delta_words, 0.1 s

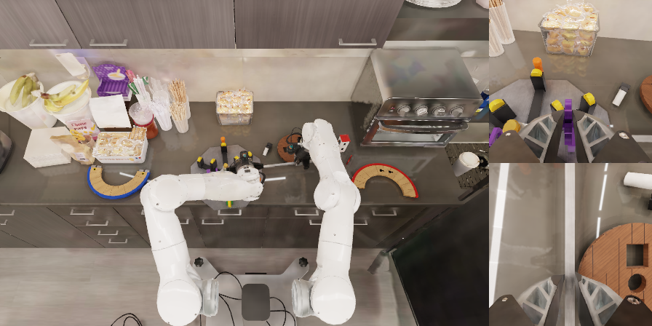R 228 1178 711, -17 98 8, -12 -10 99, 10. L -14 1097 680, -10 60 79, 99 -1 13, 8. Camera 1234, 0 86 51, 100 1 0

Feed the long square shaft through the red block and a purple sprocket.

R down 1 tipaway 0 close 10 L right 11 down 12 near 2 tipaway 0 close 8
